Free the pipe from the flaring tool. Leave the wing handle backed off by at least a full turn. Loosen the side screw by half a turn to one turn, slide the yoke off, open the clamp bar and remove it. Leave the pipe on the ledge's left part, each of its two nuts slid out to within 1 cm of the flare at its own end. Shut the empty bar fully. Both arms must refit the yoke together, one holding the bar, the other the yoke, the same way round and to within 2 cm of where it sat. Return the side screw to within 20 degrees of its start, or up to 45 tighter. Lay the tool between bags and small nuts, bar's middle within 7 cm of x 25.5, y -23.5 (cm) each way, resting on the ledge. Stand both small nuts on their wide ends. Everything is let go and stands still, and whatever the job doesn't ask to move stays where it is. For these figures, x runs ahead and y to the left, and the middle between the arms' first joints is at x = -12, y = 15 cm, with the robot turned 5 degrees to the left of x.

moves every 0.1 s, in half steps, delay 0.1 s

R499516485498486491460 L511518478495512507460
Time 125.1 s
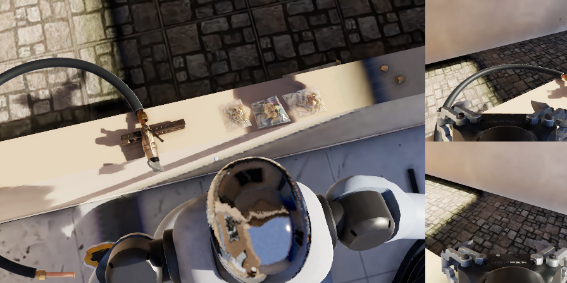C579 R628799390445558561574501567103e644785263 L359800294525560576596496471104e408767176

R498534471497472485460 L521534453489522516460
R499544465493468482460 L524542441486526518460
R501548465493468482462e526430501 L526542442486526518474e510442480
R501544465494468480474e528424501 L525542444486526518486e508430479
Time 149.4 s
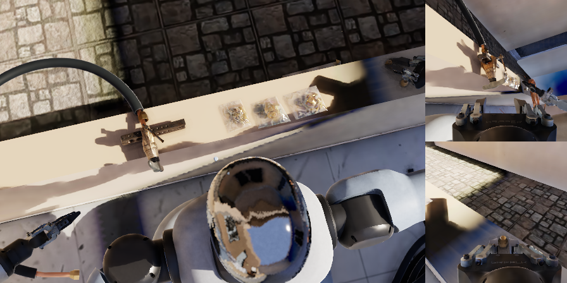C579 R618849375437561548560500580025e648731287 L418818270575534557544410496049e409735173

R502498500502500500505
hold
hold
hold
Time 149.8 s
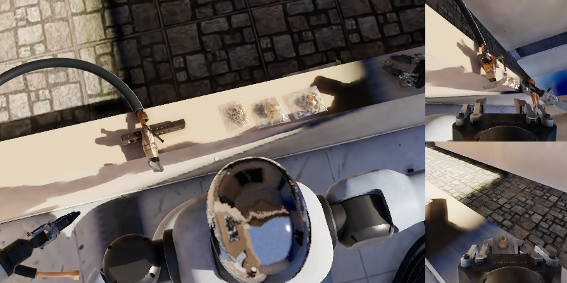C579 R618849375437560548560499580036e648731287 L418818270575534557544410496049e409735173

R505482497
R507462493
R510448492
R508446489
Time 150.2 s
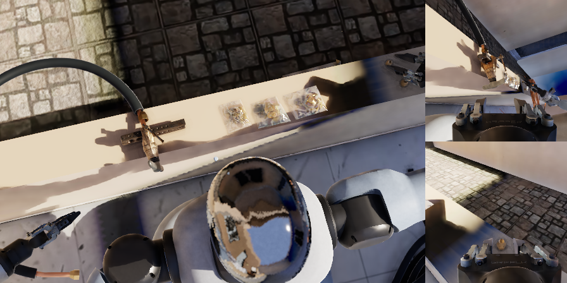C579 R620844375437560549561499580036e647726288 L418818270575534557544410496049e409735173

R505442487
R501438484e488448479
R469452480498492502500e493464474
R445466479497486504500
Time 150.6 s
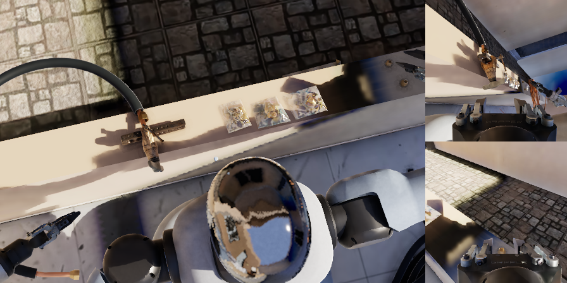C579 R621832372437561548560499580036e644716287 L418818270575534557544410496049e409735173

R438476482499486504500
R467486491500492502500
R471492494500494502500e506504481
R469492492500494502500e508506479
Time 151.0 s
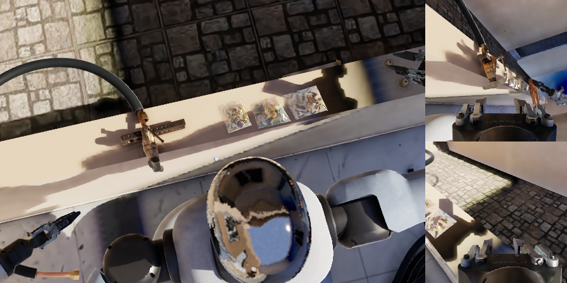C579 R612829369433561542554501584036e643713285 L418818270575534557544410496049e409735173

R465490493502494502500
R473494493500494502500
R477496493
R480494496500496500500
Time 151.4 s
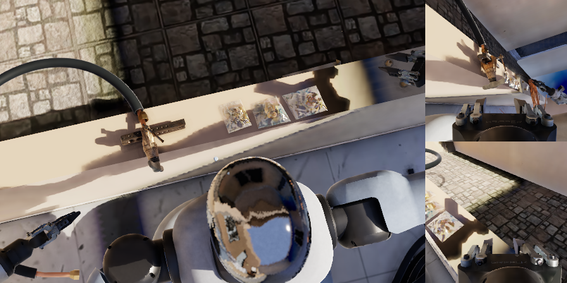C579 R607828367431560540551502586036e644713282 L418818270575534557544410496049e409735173

R480496496e507508485
R482494498502496500500e507510483
R480494498502496502500
R487498495
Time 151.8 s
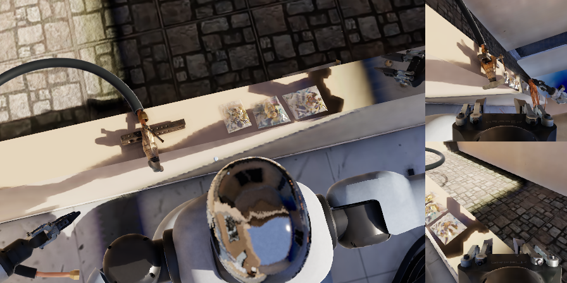C579 R604827367430560538549502587036e644714281 L418818270575534557544410496049e409735173

R493498496
R496498499
hold
hold
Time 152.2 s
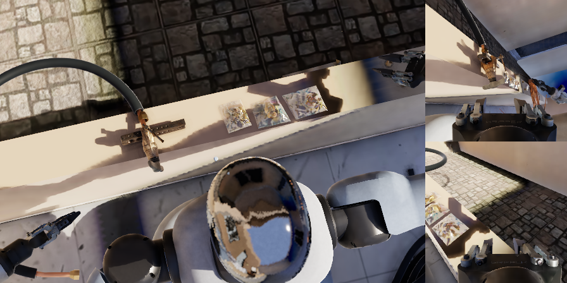C579 R603827366429560538548502587036e644714280 L418818270575534557544410496049e409735173

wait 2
L502500502500500498500e495502503
L513500509503502494500e493506505
L528502516506502491500e489514506
L544500525511502486500e486522507
L559500530514502482500e482528511
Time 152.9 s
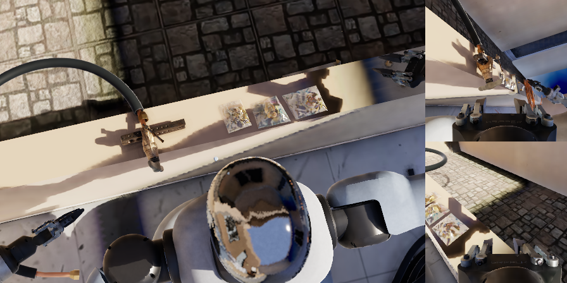C579 R603827366429560538548502588036e644714280 L422818272576528558540409492049e408737174

L570496536514502478500e477532516
L578492540517502475500e473536521
L585486543518502473500e468540526
L589482544516500471500e468540530
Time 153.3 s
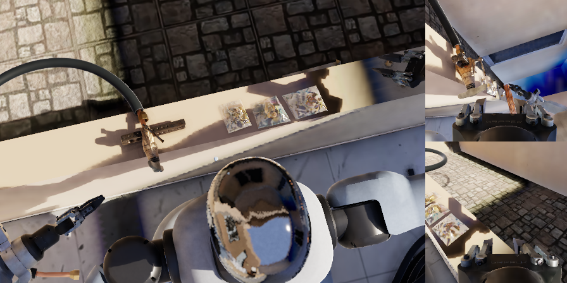C579 R603827366429560538548502588036e644714280 L436816280580510560526405481049e403743178

L592476542516500469500e464540536
L590472540512500468500e463540542
L586470537508498469500e462534546
L581470534506496469500e464530550
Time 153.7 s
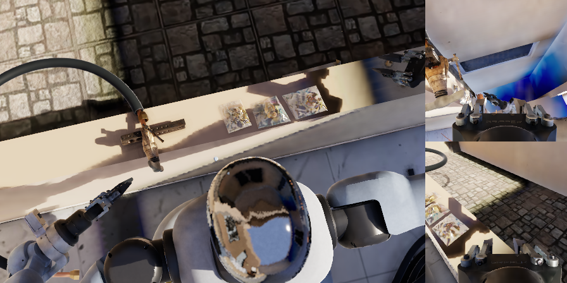C579 R603827366429560538548502588036e644714280 L453811290578486561506404471049e396751186

L576472529502494470500e463528554
L568478526497492473500e464520558
L561484522492492476500e466514559
L551492518487492481500e468508561
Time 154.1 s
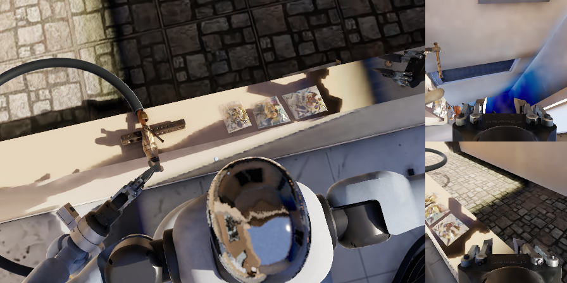C579 R603827366429560538548502588036e644714280 L467806296570471565489405471049e388755196

L542500514483492484500e470500559
L533508509480490488500e472494558
L526520505477488493500e475488556
L516528499474488497500e477484553
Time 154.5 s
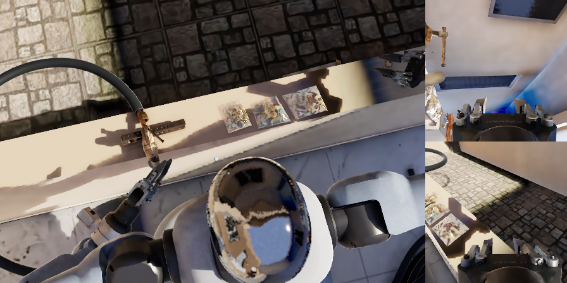C579 R603827366429560538548502588036e644714280 L474807300562474574482403481049e383755208

L509534496473488501500e482478549
L502540492473488505500e485476546
L494542489472490507500e488472540
L487542485474490507500e491472535
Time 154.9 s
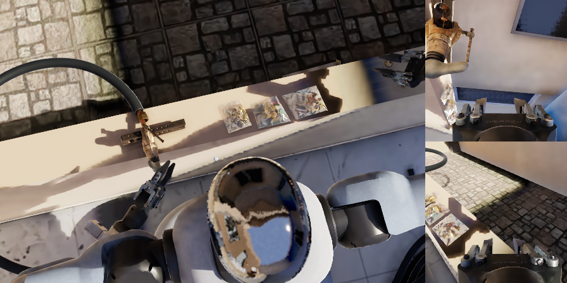C579 R603827366429560538548502588036e644714280 L474815299554490583485401498049e379751218

L483540484476490509500e492474529
L481538482478490510500e495474524
L483532482482492511500e496478520
L483528484484492509500e497482514
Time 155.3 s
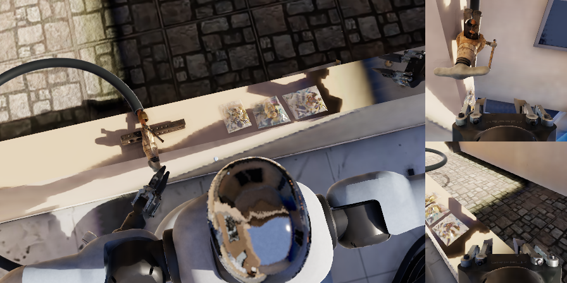C579 R603827366429560538548502588036e644714280 L470823296548508587491401514049e377746223

L486520489489494506500e498486510
L493512493493498503500e499492504
L496504497e500496502
hold
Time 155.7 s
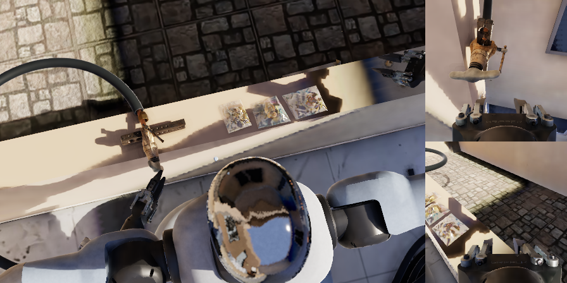C579 R603827366429560538548502588036e644714280 L468827294545516588495402520049e377743225

hold
hold
hold
R499496504e500498502
R500488512500498498500e495490507
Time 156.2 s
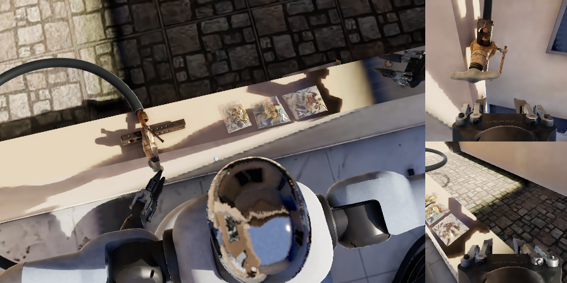C579 R602827366429560538548502588036e644713281 L468827294545516588495402520049e377743225

R498478522504498493500e487476514
R495470534506496489500e477462522
R480464541507492487500e469454535
R462462550507490485500e458448547
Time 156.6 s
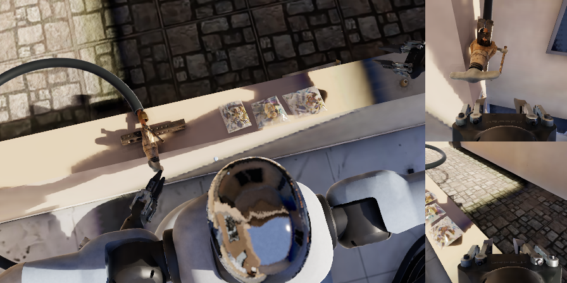C579 R601822372431562538546497589036e640708284 L468827294545516588495402520049e377743225

R437462553507486485500e448446559
R406472551505480487500e439452574
R375486543502474488500e430460586
R343504530500470492500e422472597
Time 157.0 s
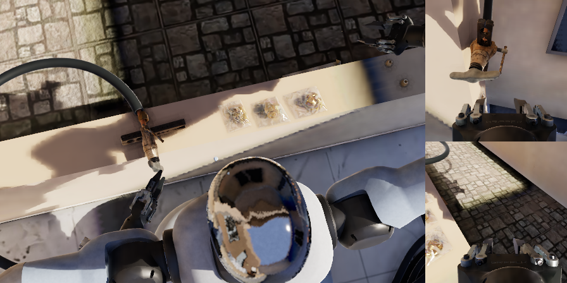C579 R587814383434567533534488593036e630698297 L468827294545516588495402520049e377743225

R313522510495466495500e414486605
R289542483492464500500e409502611
R273554453489462504500e405520612
R265566419484460509500e403538607
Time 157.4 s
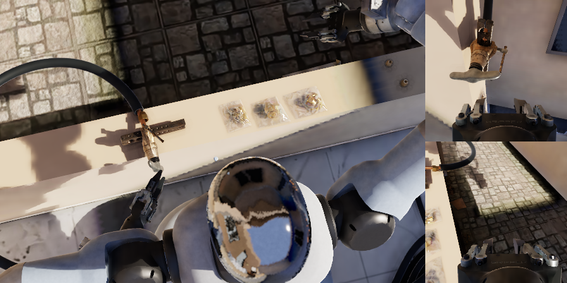C579 R548818384430569516511489599036e612696317 L468827294545516588495402520049e377743225

R267566391481462513500e405552601
R282560367478466516500e411564590
R299548350476470518500e416568577
R324534349476474518500e424570565
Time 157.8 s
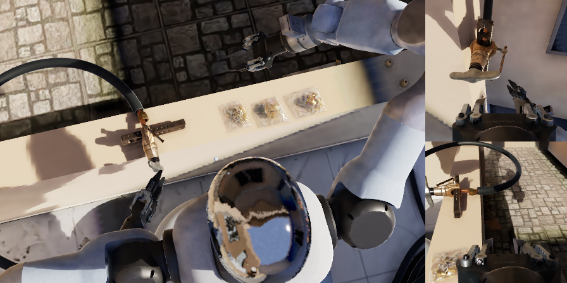C579 R503829362423562489486501599036e594705336 L468827294545516588495402520049e377743225

R351522357478478516500e435568550
R384510377481482515500e448560537
R419504405484488511500e462546525
R454502444491494506500e479528514
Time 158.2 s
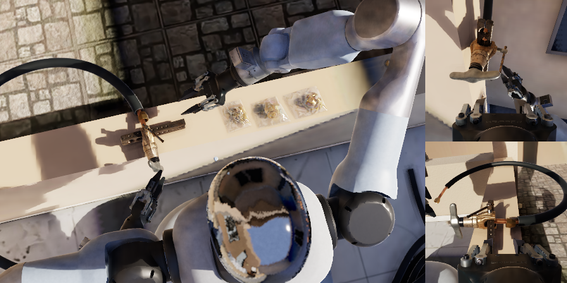C579 R475833336420551469471512595036e582717345 L468827294545516588495402520049e377743225

R482500478e493512507
R494500497
hold
hold
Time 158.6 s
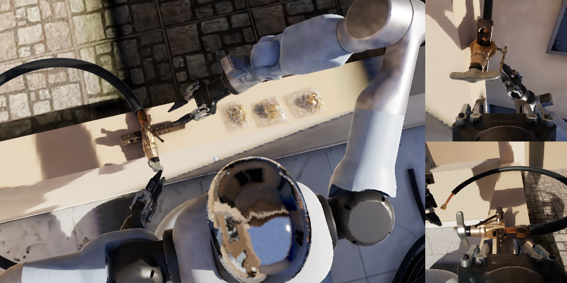C579 R471832331419548466469514594036e579720347 L468827294545516588495402520049e377743225

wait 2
R489516494 L501508504500492500460
R478528486502500502500 L502514511500486500460
R472534478 L504518513500482498460
R471534480e493546513 L502518513500482500479
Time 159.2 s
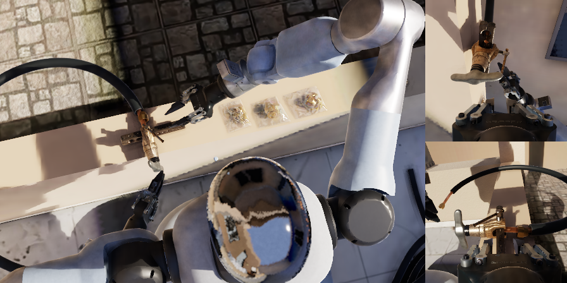C579 R468836329419548466469513594036e577723348 L468828296539516591494402520014e378748221

R474526485e502542511 L502518513498484500494
R476518489 L502518513498484500500
R477514491 L498516518500486500500
R479512492 L498512520500488500500
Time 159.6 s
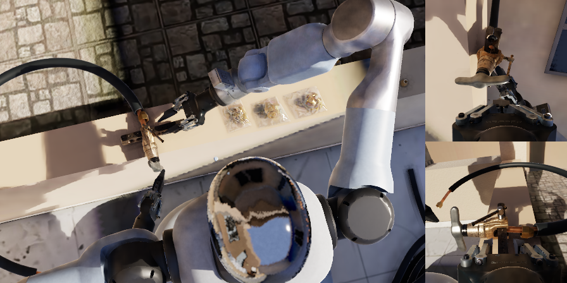C579 R463841326419548466469513594036e575730350 L468832298529516594491402520000e380757214

R487508495e507522504 L497508516502494500500
R494504499e518520502 L495502515
L493504515
L495502515
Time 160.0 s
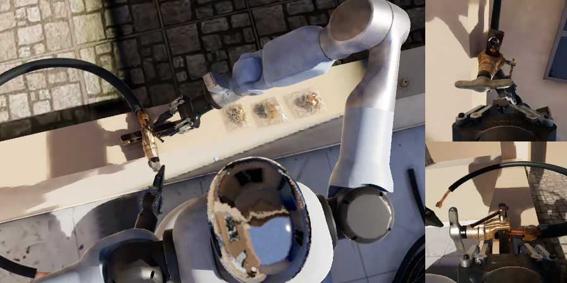C579 R460842325419548466468513594036e575733350 L468833301525516595490402519000e382761212

L495502513
L495502513
L495502513
L495502513
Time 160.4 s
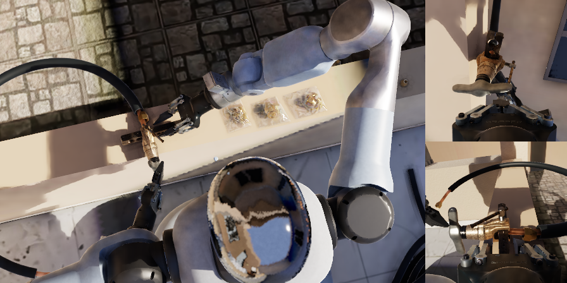C579 R460842325419548466468513594036e575733350 L467833304525516595490402519000e382761212

L496502509e504500491
Re508506500 L497502504e504500489
Re508506500
hold
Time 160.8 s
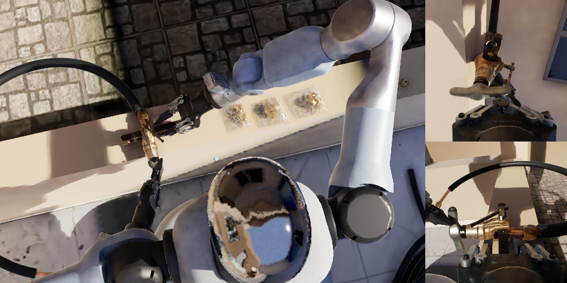C579 R460842325419548466468513594036e576734350 L466833305525515596490402518000e382761211

hold
hold
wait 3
R502500500502500500463 L496498499
R504500501502500500463 L494496499
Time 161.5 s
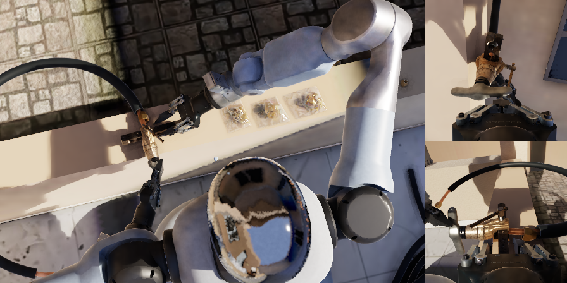C579 R460842325419548466469513594030e576734350 L466833305525516596490402518000e382761211

R504500499500500500474 L488494498
R504500501500500500484 L487494495
R502500500500500500484 L469498490
R502500500500500500484 L456502485
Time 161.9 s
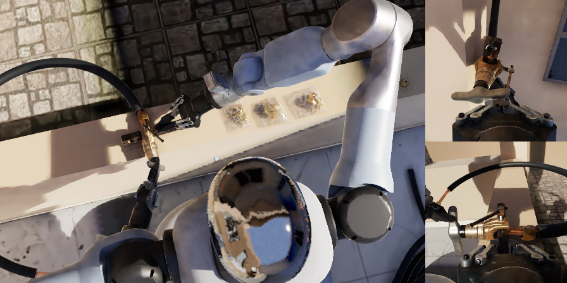C579 R460842325419548467469512594017e577734350 L464832304525515596490402518000e381758213

L451520482
L454532483
L464546485
L474552489
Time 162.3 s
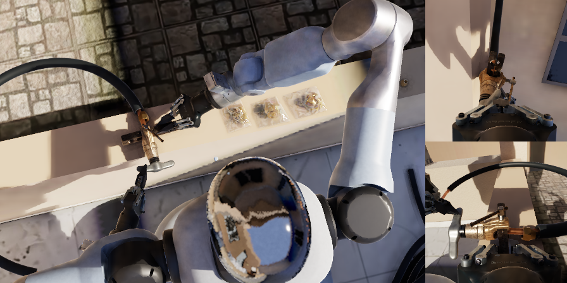C579 R461842325419548467469512594017e577734350 L456836301525515596490402518000e380755215

L491556494
L502556498
L518552503
L529544508
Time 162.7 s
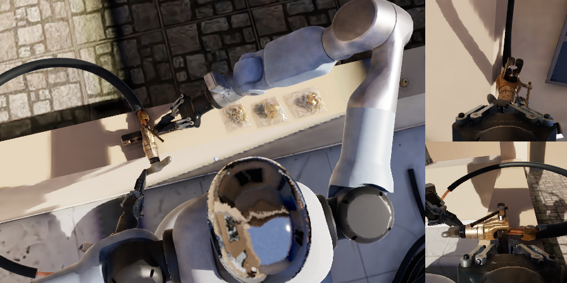C579 R461842325419548467469512594017e577734350 L455846300525515596490402518000e383762210

L540530512
L546518515
L548498518
L547484519
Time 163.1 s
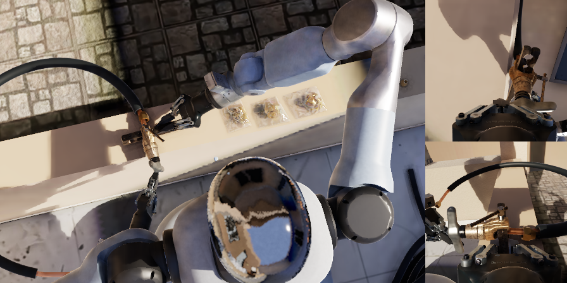C579 R461842325419548467469512594017e577734350 L463852302525516595491402519000e387772205

L543464519
L537452518e507502487
L524442513e497484493
L508438510
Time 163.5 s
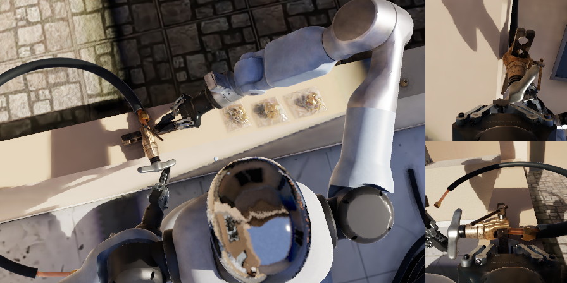C579 R461842326419548467469512594017e577734350 L471847305525517595491402519000e389774203

L493440505
R499500496e506508499 L481438502
Re508508500 L465446499
L456456495
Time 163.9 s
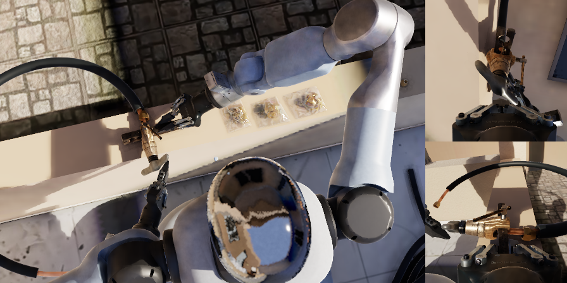C579 R461842326419548467469512594017e577734350 L469837305525517595490403520000e385766207

L451478490
L450494486
L450516484
L454532483
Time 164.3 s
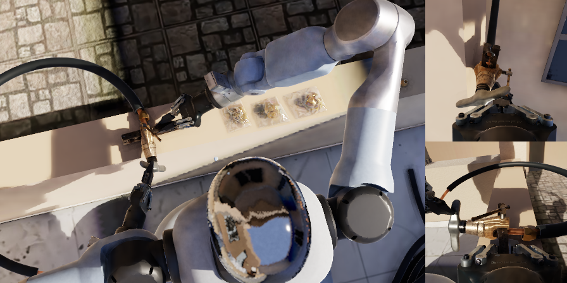C579 R461842326419548467469512594017e578735350 L460832303525515596489402518000e380755214

L464546485
L472554488
L483536495
L490500500
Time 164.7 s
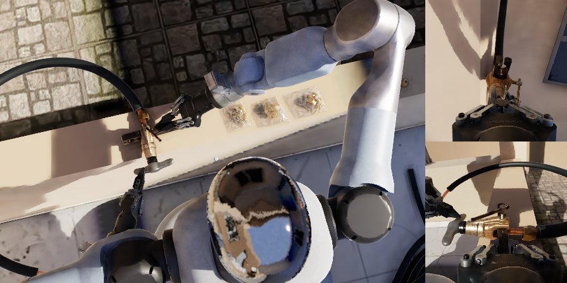C579 R461842326419548467469512594017e578735350 L454840300525515596490402518000e380755214

L499472504
L506464503
L506470503
L504476503
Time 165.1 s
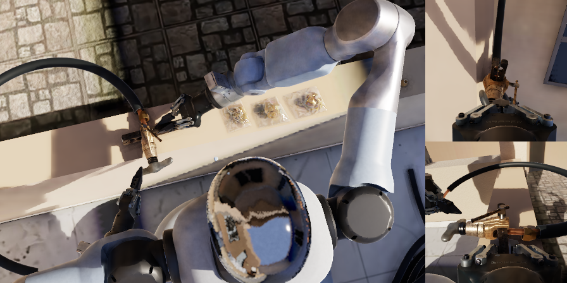C579 R461842326419548467469512594017e578735350 L453836301525516596490402519000e379753216

L504480503
L504484501
L502486500
L502488500
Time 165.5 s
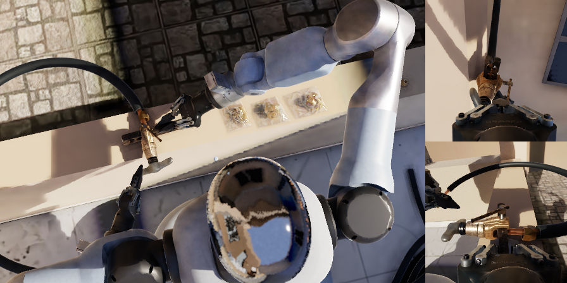C579 R461842326419548467469512594017e578735350 L454833301525515596490402518000e378750219

L502486500
L502488500
L502494500
hold
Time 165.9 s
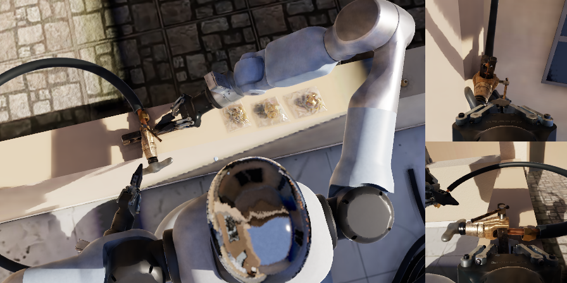C579 R461842326419548467469512594017e578735350 L454831302525515596490402518000e378747222

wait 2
L504488503495512507500
L505478507489526514500
L508472512489534516500
L509472514489534516500
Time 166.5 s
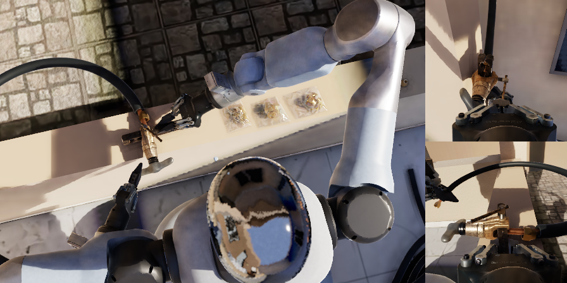C579 R461842326419548467469512594017e578735350 L454829302535522591499403524000e377736233

L507476514489534516500
L509478516491534517500e540388565
L507484518488530520500e547394540
L504484519488528522500
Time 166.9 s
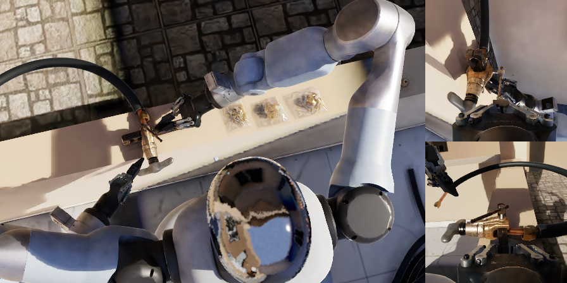C579 R461842326419548467469512594017e578735350 L456825304552535578517406531000e383714252

L508488520487528524500
L510494522487526524500
L513496525485526524500e555426501
L513498525485526524500e550436485
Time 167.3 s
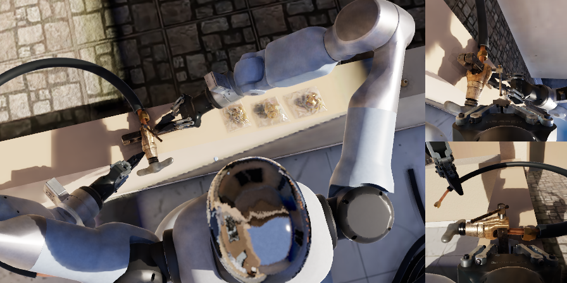C579 R461842326419548467469512594017e578735350 L457825307558553563538415537000e396695260

L511492529489526524500
L511498527487526524500
L513500525485526524500e542462504
L511502527485526524500e533470498
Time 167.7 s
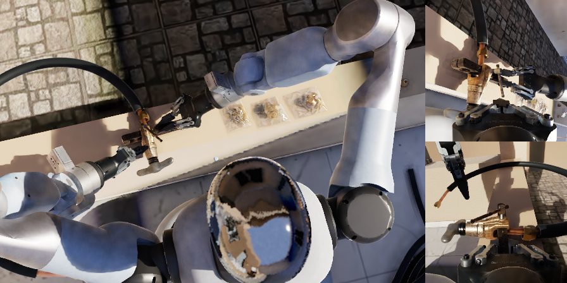C579 R461842326419548467469512594017e578735350 L458825311557569545558428538000e406684262

L509504528490524520500
L506512524492522521500
L500532510494512511500e482522519
L498544502e446548508
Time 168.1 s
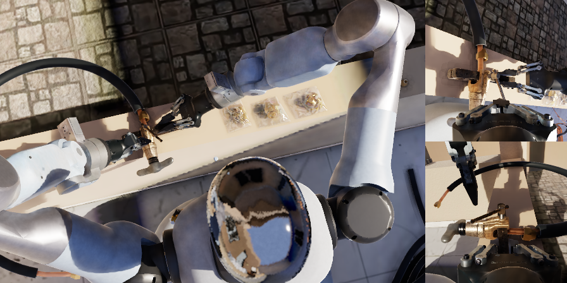C579 R461842326419548467469512594017e578735350 L459828315552580530573440534000e411681265

L516534511
L537516521
L529504516e469528492
L519504518e461532482
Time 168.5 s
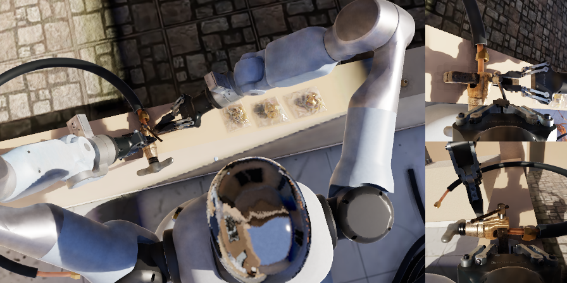C579 R461842326419548467469512594017e578735350 L462834317551581529573441534000e405688268

L519502530
L518500534
L508502520e470530486
L503502517e460536474
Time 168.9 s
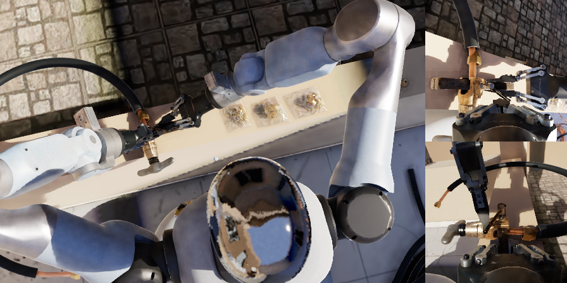C579 R461842325419548467469512594017e578735350 L465834321552581529573441534000e400693268

L504498519
L502498521
L499500516e475528483
L497502516e468536477
